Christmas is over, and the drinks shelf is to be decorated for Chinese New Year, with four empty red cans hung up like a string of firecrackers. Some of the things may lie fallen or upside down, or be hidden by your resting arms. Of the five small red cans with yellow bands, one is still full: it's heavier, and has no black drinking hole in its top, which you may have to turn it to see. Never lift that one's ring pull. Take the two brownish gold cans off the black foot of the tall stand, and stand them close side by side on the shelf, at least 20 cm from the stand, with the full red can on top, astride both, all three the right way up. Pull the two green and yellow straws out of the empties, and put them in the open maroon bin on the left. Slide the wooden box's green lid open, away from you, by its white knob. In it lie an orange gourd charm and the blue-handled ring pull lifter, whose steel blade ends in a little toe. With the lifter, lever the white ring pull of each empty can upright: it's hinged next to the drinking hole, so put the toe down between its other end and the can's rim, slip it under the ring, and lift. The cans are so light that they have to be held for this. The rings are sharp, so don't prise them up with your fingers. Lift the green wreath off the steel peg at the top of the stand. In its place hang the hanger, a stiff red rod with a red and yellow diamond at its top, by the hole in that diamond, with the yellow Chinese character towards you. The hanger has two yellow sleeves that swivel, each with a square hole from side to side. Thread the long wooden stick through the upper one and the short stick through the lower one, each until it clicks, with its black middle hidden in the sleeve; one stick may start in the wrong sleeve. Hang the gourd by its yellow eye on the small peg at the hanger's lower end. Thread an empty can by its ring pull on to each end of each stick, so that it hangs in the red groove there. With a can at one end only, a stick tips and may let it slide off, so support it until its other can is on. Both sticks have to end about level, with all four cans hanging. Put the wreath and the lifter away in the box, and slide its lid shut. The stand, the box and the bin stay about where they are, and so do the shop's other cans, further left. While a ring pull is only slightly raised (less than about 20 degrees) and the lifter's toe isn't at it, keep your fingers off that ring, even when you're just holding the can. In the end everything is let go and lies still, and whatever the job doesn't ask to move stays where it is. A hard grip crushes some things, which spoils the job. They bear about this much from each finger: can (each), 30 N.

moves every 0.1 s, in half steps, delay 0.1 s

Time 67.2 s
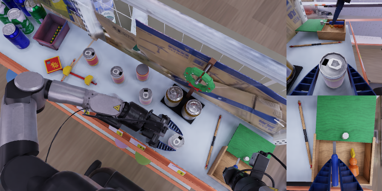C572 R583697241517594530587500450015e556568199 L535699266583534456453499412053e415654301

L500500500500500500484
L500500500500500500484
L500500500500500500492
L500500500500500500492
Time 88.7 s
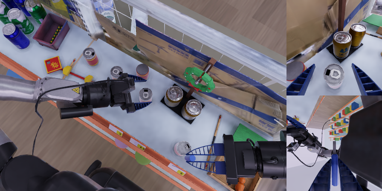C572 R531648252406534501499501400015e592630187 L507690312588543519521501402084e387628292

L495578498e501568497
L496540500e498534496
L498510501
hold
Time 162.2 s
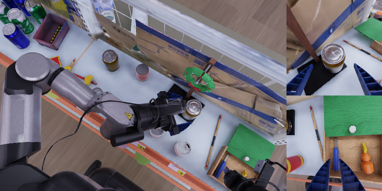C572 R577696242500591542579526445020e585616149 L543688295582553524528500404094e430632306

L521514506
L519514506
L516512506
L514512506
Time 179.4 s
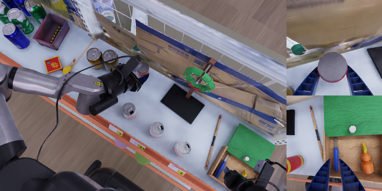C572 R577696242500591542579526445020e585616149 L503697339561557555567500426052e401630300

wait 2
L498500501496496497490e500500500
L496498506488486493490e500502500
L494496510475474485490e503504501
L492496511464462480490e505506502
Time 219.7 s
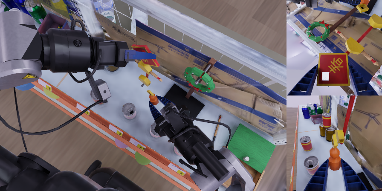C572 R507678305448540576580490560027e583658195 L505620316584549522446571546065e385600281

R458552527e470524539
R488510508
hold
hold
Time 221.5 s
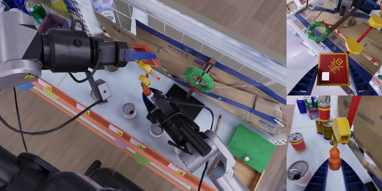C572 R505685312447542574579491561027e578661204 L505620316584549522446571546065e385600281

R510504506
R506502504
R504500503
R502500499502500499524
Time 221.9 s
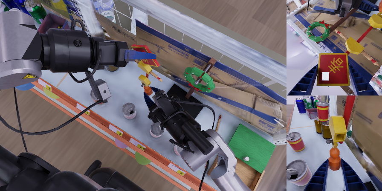C572 R506685313448542574579491561027e578661204 L505620316584549522446571546065e385600281

R502500499502500499524
R499502498500500500517
hold
hold
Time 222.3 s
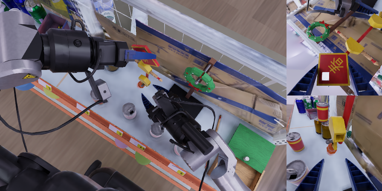C572 R506685313448541575579490561050e578661204 L505620316584549522446571546065e385600281

hold
hold
R504496494
R508492489
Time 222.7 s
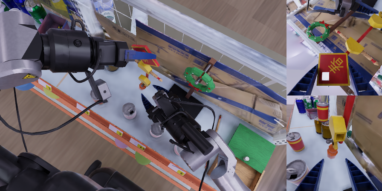C572 R506685312448542574579490561050e579661204 L505620316584549522446571546065e385600281

R512490488
R513490489
R511492490
R509492491
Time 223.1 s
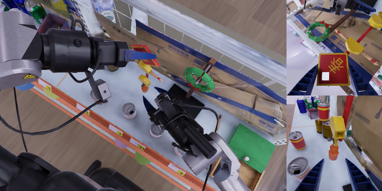C572 R508684310448542574579490561050e580659201 L505620316584549522446571546065e385600281

R507490492
R506492495
R506494495
R506494495
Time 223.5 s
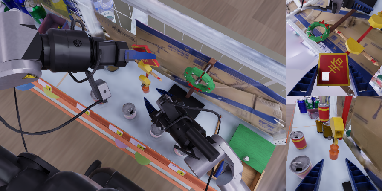C572 R509683308448542574579490561050e581658200 L505620316584549522446571546065e385600281

R506492495
R506492495
R505494496
R505494497
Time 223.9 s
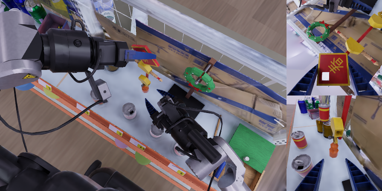C572 R510682307448542574579490561050e582658199 L505620316584549522446571546065e385600281

R507494497
R507494497
R505494496
R505492496
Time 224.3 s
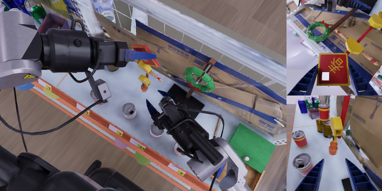C572 R510682306448542574579490561050e583657198 L505620316584549522446571546065e385600281

R505494496
R505494497
R504494498
R503494501
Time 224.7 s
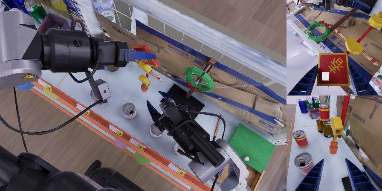C572 R511681305448542574579490561050e583657197 L505620316584549522446571546065e385600281

R501496502
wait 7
R495484498504502509500e500506491
R481444494512504530500e498520472
R472400483523506551500e494532452
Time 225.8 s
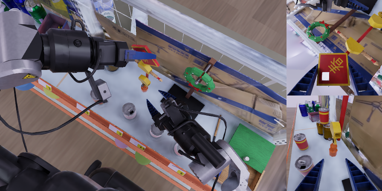C572 R509675305445533577580495559050e583659194 L505620316584549522446571546065e385600281

R479374470528508562500e490538438
R492380461525506557500e488534439
R503418470517504539500e492522455
R504468485508502516500e497508479
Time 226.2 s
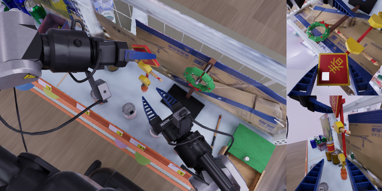C572 R507652300443497582581516557050e582664185 L505620316584549522446571546065e385600281

R502496495
hold
R497504499
R496502497
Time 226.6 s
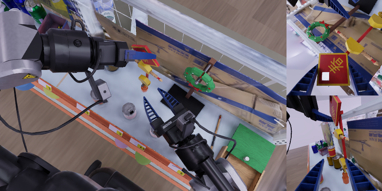C572 R507651299443496582581517557050e581664183 L505620316584549522446571546065e385600281

R497502499
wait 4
R497498499499500503500e500500500
R489488496499496512500e496504502
R476474492500494527500e491512504
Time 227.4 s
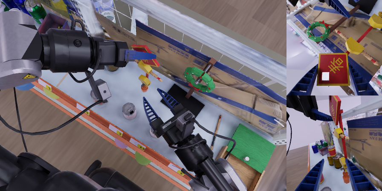C572 R506650298442495581579520558050e581665184 L505620316584549522446571546065e385600281

R471462492500492540500e486520507
R470454488499490552500e481526507
R480446490497490562500e477530507
R486442489497490568500e473532509
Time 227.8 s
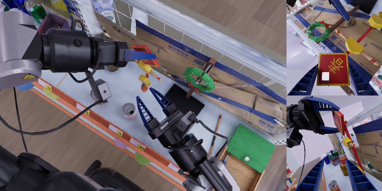C572 R500640296443474577563546562050e577670185 L505620316584549522446571546065e385600281

R501440493496490575500e467536509
R518444496493492581500e464538509
R534454501492494584500e462536509
R547468506490494585500e460536508
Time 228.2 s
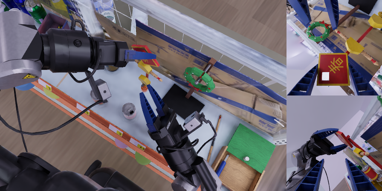C572 R504627295461448576523574563050e571676187 L505620316584549522446571546065e385600281

R560486509490496585500e457536508
R568504512489500583500e457534508
R567526514487502579500e457530508
R563540511487504573500e459528507
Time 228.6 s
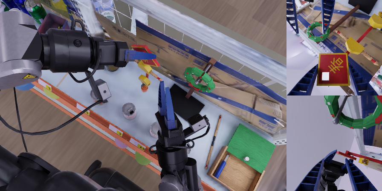C572 R518626297496440580475578557050e563683189 L505620316584549522446571546065e385600281

R556552510486506567500e461524506
R549558510489506559500e464520504
R538558506489506550500e469518504
R529554504488506539500e474514501
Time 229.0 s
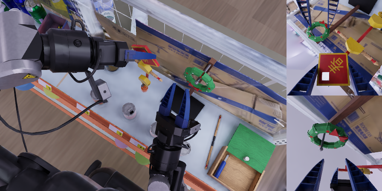C572 R529637299523451584446565553050e556687190 L505620316584549522446571546065e385600281

R518542500492504529500e480510501
R511526499497502517500e488506499
R505514502499500507500e496502500
R503506501
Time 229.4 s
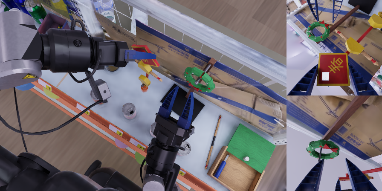C572 R531642299531457585438559552050e553688190 L505620316584549522446571546065e385600281

hold
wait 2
R505496511500500500492
R506492522500500500492
R509484527500500500493
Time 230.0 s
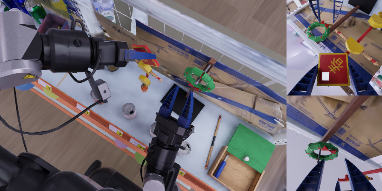C572 R532642301531458585438559551043e553688191 L505620316584549522446571546065e385600281

R507482528
R506486517
R504486518
R507486523502498499500
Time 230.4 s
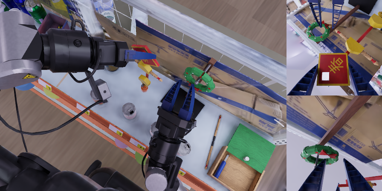C572 R533641306531459586437559551041e553687195 L505620316584549522446571546065e385600281

R508482525
R509484527
R504488518
R502492508500500500492
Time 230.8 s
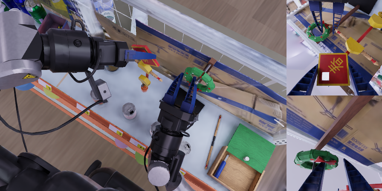C572 R534638310530458586437559551041e554686198 L505620316584549522446571546065e385600281

R501496502500498500492
R500494500502498499484
R502494499502500499484
R500494500500500500484
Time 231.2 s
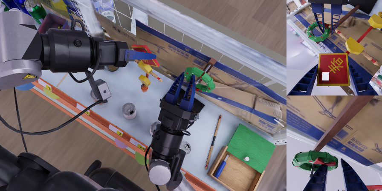C572 R534638310529458586437559550021e554686199 L505620316584549522446571546065e385600281

R500496500500500500487
R500498500501500502488
R500498500501500502493
R500500500500500500493
